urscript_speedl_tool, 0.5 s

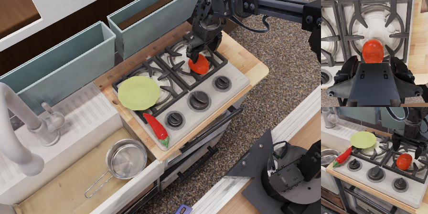R 101 477 386, -2 100 2, 80 0 60, 56. Camera 550, 0 89 45, 100 -1 0

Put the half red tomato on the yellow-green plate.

speedl(in_tool([-0.001, -0.002, 0.004, 0.00, -0.01, 0.00]), a=5)
rq_move(0)
